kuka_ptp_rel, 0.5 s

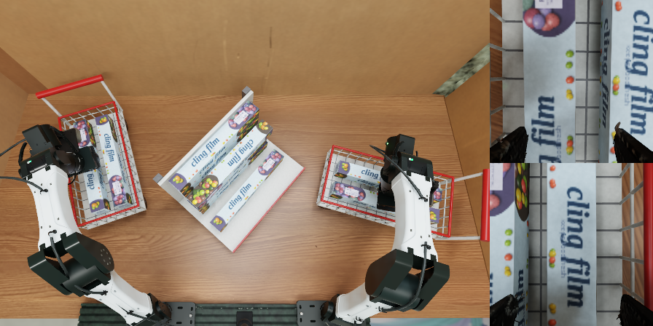R joints -17 110 94 -74 25 89, 323 -429 146, -12 -40 -91, -96 29 1, 61. L joints 30 122 109 -55 5 9, 444 483 141, 37 11 -92, 32 -95 2, 58. Camera 151 2 988, 32 0 -95, -1 -100 0

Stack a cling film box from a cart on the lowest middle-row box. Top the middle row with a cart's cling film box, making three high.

R: GRIP(60.0)
L: PTP_REL {A1 -0.14, A2 0.07, A3 -0.08, A4 0.21, A5 -0.11, A6 0.13}
L: GRIP(59.2)
